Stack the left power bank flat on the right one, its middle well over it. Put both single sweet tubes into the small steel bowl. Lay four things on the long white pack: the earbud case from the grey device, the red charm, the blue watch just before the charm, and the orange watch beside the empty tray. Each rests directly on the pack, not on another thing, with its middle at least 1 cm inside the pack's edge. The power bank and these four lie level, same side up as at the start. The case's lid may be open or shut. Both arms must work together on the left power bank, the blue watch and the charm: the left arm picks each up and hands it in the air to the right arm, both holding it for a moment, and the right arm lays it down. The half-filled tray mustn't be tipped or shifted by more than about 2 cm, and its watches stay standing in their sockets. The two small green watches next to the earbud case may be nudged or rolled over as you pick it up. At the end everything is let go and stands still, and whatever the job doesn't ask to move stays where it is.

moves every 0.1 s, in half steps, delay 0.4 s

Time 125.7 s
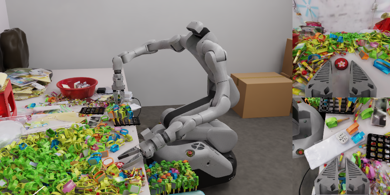C520 R448706767504598479402500481030e514612832 L467705567413537468465500594077e614650636

R500500500500500500492 L500500500500500500492
R503510503502500499492 L500500500500500500492
R501506502500500500492 L500500500500500500492
R499504502500500500492 L500500500500500500492
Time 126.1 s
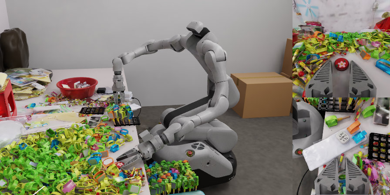C520 R448707766504598479402500481027e513612831 L466706566413537468465500594074e612650635

R501502504500500500493 L500500500500500500492
R501500502500500500495 L500500500500500500492
R501500502500500500495 L500500500500500500492
R500500500500500500495 L500500500500500500495
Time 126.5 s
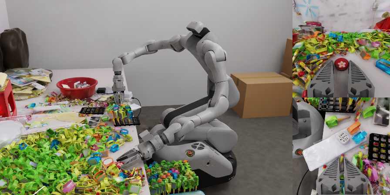C520 R448708766504598479402500481012e513612831 L466706566413537468465500594060e612650635

R500500500500500500495 L500500500500500500495
R506486492502502499506 L501490502500500500506
R510472485 L499478504
R507456481 L505460503
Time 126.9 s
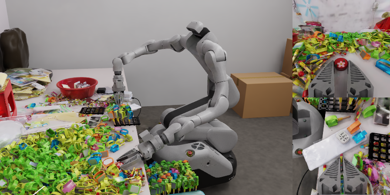C520 R448708767504598479402500481008e514612831 L466706566413537468465500594056e612650635

R504448486 L511450503
R500426494 L516444504
R497408497 L516444506
R491438498 L509466504
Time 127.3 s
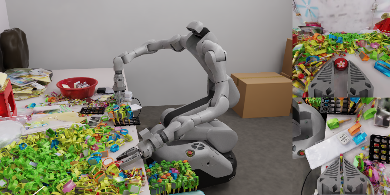C520 R451705765505598480402501482008e513611832 L465703567413537468465500594056e613650635

R492476500 L505492503
R498496501
hold
R498496501
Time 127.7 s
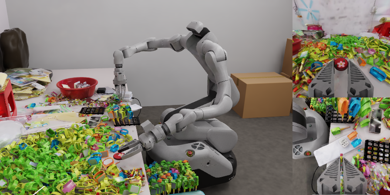C520 R451691763505598480402501481008e512608832 L468691567413537468465500594056e617649635

R498496501
hold
hold
hold
hold
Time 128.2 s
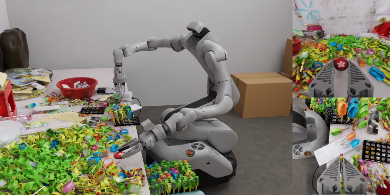C520 R451691763505598480402501482008e512607833 L468692568413537468465500594056e618648635

R489488526499506511500 L503488524498506501500
R477476550498512521500 L508478552494510502500
R482484555501512518500 L507484548494508500500
R493496541503508510500 L507494531496506499500
R493500527500506506500 L504498522
R492500523500506506500 L502496522498504499500
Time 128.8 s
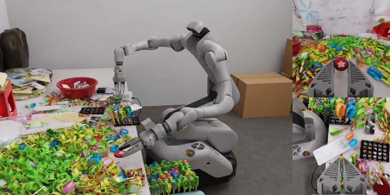C520 R449688765499598478401495484008e514605835 L468690570412536469467501594056e619648635

R506516527501504504500 L502494522
R522538535504504499500 L504496522498504501500
R527546536505504496500 L504498522496504501500
R516534533504504499500 L502496522
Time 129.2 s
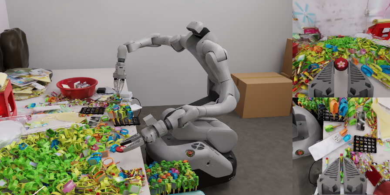C520 R444683771487597478402485490008e521601841 L470687576411535471471503596056e623648637

R504520530501506502500 L502494522498504501500
R503528534501506504500 L504492530498506499500
R508540537501506504500 L504490538496506499500
R513548540501506504500e544548508 L505488540494506500500
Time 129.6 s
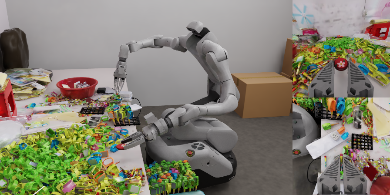C520 R443683775483596478402481493008e525604843 L470686580410535473472505596056e626648637

R516552541503506503500e547568504 L507490540496508499500
R516552520 L508482552494510502500
R510548507 L510478564492510500500
R502532506 L507484548494508500500
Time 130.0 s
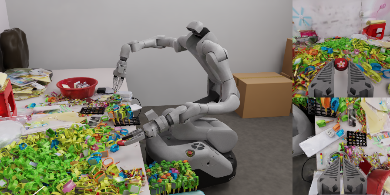C520 R439682781474594478404473497008e531606845 L471683586409534475476507597056e628648638

R499518504 L508488550494508500500
R499512502e507526494 L509482562492510500500
R499510502e506528492 L508486550494508502500
R500504494498500501514 L505484548494508502500
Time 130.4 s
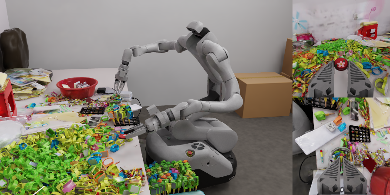C520 R441691785473594479404473500008e536614845 L472679596408532479481511598056e633647640

R499502498498500501514 L503480562492510500500
R500504500500500500509 L503484549494508500500
R499502502 L503488549494508500500
R499502502 L501484562492510500500
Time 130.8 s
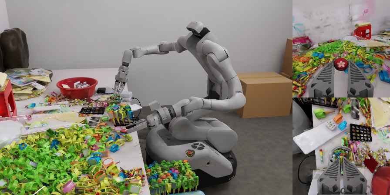C520 R441693785473594480404472500010e537617844 L474676606407531483487515598056e637645641

L499488550494510500500
L499488548494508500500
L496484561492510500500
L499486548496508501500
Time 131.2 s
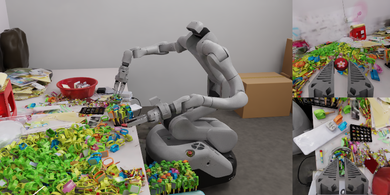C520 R441693785473594479404472500020e537618844 L474671619405529488494520598056e640644641

R504472501 L497488542494508502500
R509442502 L494488554492510500500
R511446501 L494486552492510500500
R515458481496506493500 L491486550492510500500
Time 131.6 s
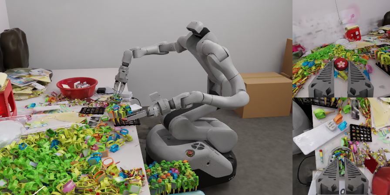C520 R441693785473594479404472500020e537618844 L474668627405529492499523597056e641643640

R514452461491512490500 L489484557492512500500
R501448460490510494500 L488484547492510502500
R499456451490510493500 L487486543492510502500
R505468436486514487500 L486486547492510502500
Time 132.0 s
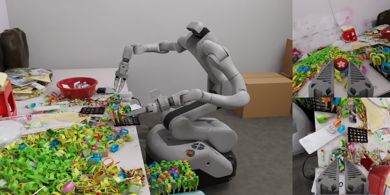C520 R442684785474594479404473501020e536615844 L473666637404528497505528596056e640642639

R487448431486516494500 L485484550492510502500e480506495
R480452452489510499500 L490488530494506502500
R489458445489508499500 L488488530494506502500
R504470434487512491500 L485490542494508502500
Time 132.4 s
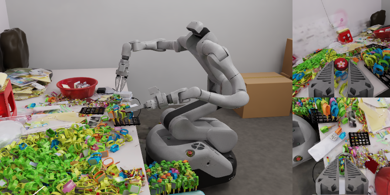C520 R447679774482595474402485512020e528611842 L471664649404528503513533594056e638642637

R503462422485514492500e452504464 L482486547492510502500
R496468447491508496500e467490480 L489488528494506502500
R494468450488508503516 L487488529494506502500
R503472437485510506516 L482490540492508502500
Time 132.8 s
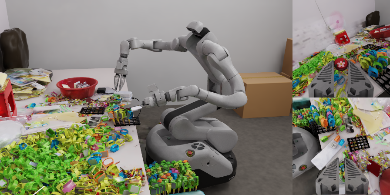C520 R447674764485594469403491521020e521612837 L468662657404527507517536592056e634643635

R519482426483510505508 L478486546492510502500
R519494449488506501500 L485488527494506502500
R509490458490506503515 L485488527494506502500
R510484441489510505515 L482490540492508502500
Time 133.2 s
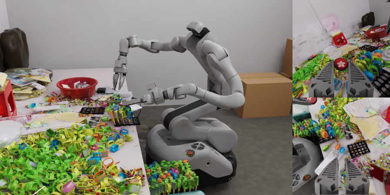C520 R445668754482591463404492528031e516613833 L466661663404527511521539589056e630643634

R509480435488510508508 L478486546492510502500
R503480458491508507500 L485488527494506502500
R508482454491506505515 L485488527494506502500
R510482439487508506515e494516485 L480492541492510502500
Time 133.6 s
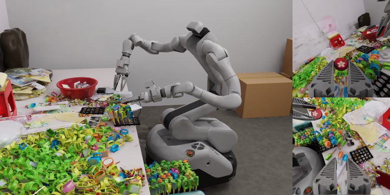C520 R449666740478587455406494535048e515614831 L463660672405527515526544586056e624644632

R515480427485508506508 L478488546492510502500
R511486451488506503500 L484490525494506502500
R513486451490504501512 L482488526494506502500
R512478439487508504512e493496496 L480492539492508502500
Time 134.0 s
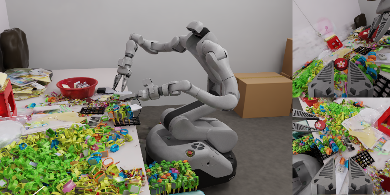C520 R450663732471583451409492541059e513614830 L460658678406527519530546583056e619644630

R512472432485508504507e493484504 L478490539492508502500
R499470459489508505500 L482490526496506501500
R499472467492506502500 L485490521496504501500
R503476466491504498500e486486496 L488494524496504501500
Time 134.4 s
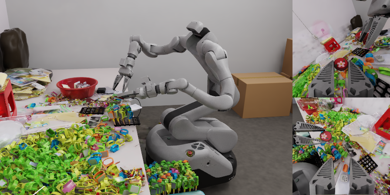C520 R452660720467578446411494546071e512619826 L457657686407528523534550580056e612645629

R500474465491504498500e487482499 L488494522496504501500
R497472476494504500500 L488494518496504501500
R498476480494502502500 L489494513
R501484481494502502500 L493496510498502501500
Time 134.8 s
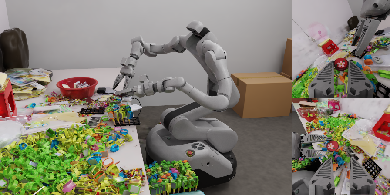C520 R453656712463573443414496551074e511618826 L455656692408528526537553576056e606645629

R503490482 L494498510
R508494485497502497500e494490500 L494500510498502501500
R504492486e494488502 L494500508
R497486490 L496498507498502501500
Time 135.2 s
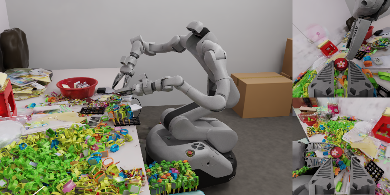C520 R452652707461571441415498553074e509616825 L453655695408528527539554575056e602645629

R499488490496502501500 L496498509
R501490489 L496498507
R505496495 L497500505
R505498496 L497500503
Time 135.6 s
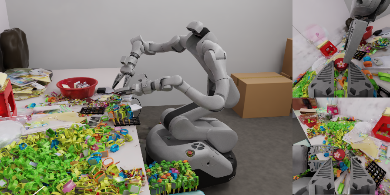C520 R453651705461570441416499554074e508615824 L452655697408528528539555574056e600645629

R503498497
R503498497
R503498497
R503498497
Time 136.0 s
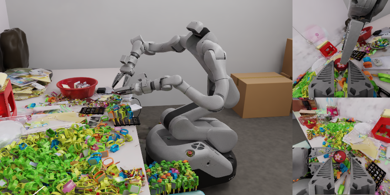C520 R452650704460570440417499555074e508615824 L452654698408528528540555573056e599645629

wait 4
R496508487500496500500
R491514476
R495516481501496498500
R494514485
R490516488e495498495
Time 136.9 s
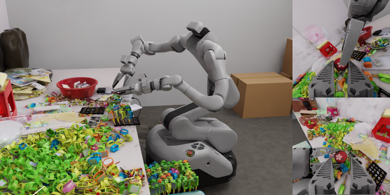C520 R453649703460569440416500555074e507615823 L452654698408528528540555573056e599645629

R493516490e498496499
R489502497
R493504496
R495510495
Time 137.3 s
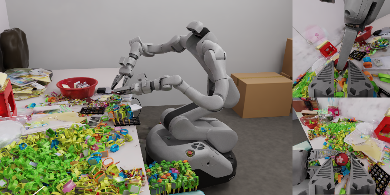C520 R452652699463570439415501553074e506617820 L452654698408528528540555573056e599645629

R494510493
R494510493
R494510493e498496501
R495508495e499494504
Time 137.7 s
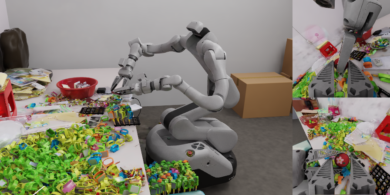C520 R451654698462570439415501553074e505617819 L452654698408528528540555573056e599645629

R492500500501500502495
R494500502501500502495
R497504503500500500492
R499504502500500500492
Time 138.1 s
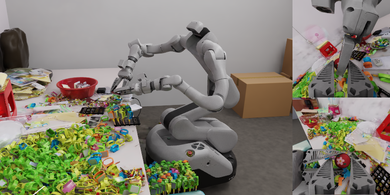C520 R450656696463570439415501553074e505617818 L452654698408528528540555573056e599645629

R499504502500500500492
R502504501500500500492
R502504501500500500495
R502502499500500500495
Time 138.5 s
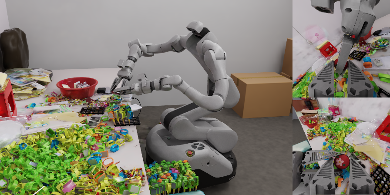C520 R449655696462569439415500553064e505617819 L452654698408528528540555573056e599645629

R502502499500500500506
hold
hold
hold
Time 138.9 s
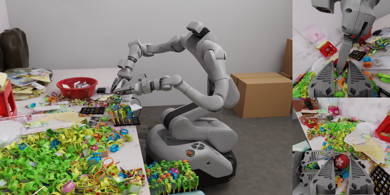C520 R449655696462569439415500553063e505617819 L452655698408528528540555573056e599645629

hold
L500498500500502500522
L500498500500502500522
L502502499500500500513
L502504499
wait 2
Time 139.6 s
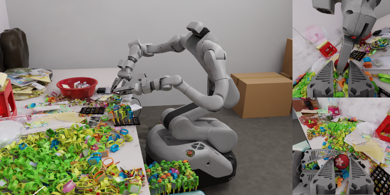C520 R449656696462569439415500553063e505617819 L451654698408528529540555573070e599645629

hold
R477506508 L529492492
R457514516 L555482482
R448518523 L562486483
R470524533507504494500 L561486481
R488530547513506486500 L560478477
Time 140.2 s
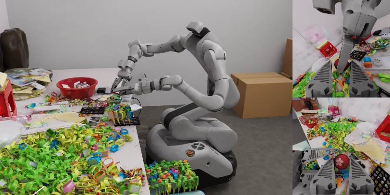C520 R449656696463569438415501552063e505617819 L453653697408527529539556573077e602644628

R493524543513506486500 L556480478
R503522547515506486500 L552476477
R516528556516506483500e489468505 L551468473
R515524552517506485500e490464509 L545468475
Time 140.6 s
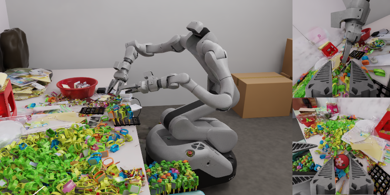C520 R443661701465572441416502554063e505617819 L463648692408527528539556573077e612641626

R506516557517508487500 L529488492
R510518557517508485500 L512500505
R513522554515508486500 L503500503
R513522554513508488500
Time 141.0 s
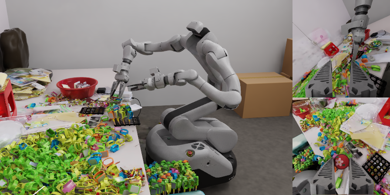C520 R448669711473583450418508557063e503613819 L472641686408527528539556573077e623636624

R516526558516508489500e500468516
R516528558516506489500e501466518
R503510553510508499500
R507518556509508502500
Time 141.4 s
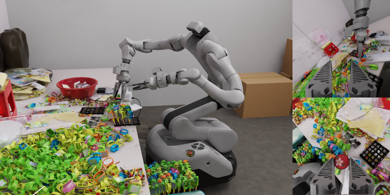C520 R452674722481590461422510562063e501609819 L475640685408528528540555573077e626635624

R521530561511508501500
R516524541508506500500
R515524539506506498500
R520532550508508500500e523484529
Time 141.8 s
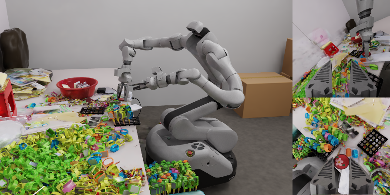C520 R457681735485595472426508566063e503605824 L475640685408528529540555573077e626635624

R526540563512508499500e526482532
R500508535507506504500
R498520532505506505500
R510540537504506501500
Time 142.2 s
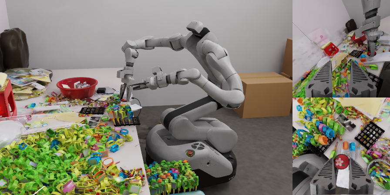C520 R462687743486596477428506569063e507604828 L475640685408528529540555573077e626635624

R515544537506504498500
R508546521
R502554506
R502544501
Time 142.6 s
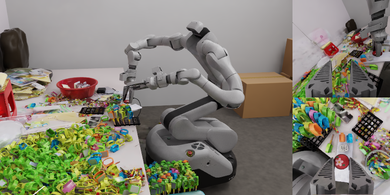C520 R465694752485597484431501573063e511603833 L475640685408528529540555573077e626635624

R502526499
R496512499500500500515
R496504501501500502515
R496502501501500502510
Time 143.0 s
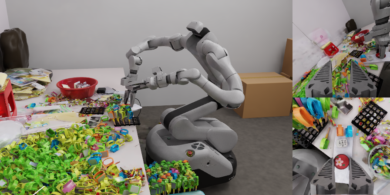C520 R467703755485598485432500573063e513605834 L475640685408528529540555573077e626635624

R497502503
R495500504
R496500501
hold
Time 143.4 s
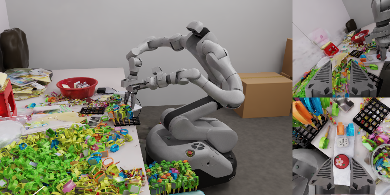C520 R467704755485598485431501573076e513606834 L475640685408528529540555573077e626635624

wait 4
R501470504
R502440508
R497436505
R493444510501490502495
R495446518502480499495
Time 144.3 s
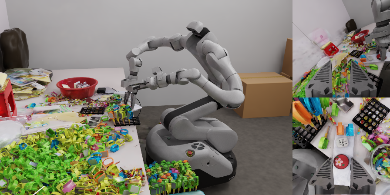C520 R467703755485598486432500573077e513606834 L475640685408528529540555573077e626635624

R493458519502478499492
R490474515502480501492
R495482512502482501492
R497482511502482499493
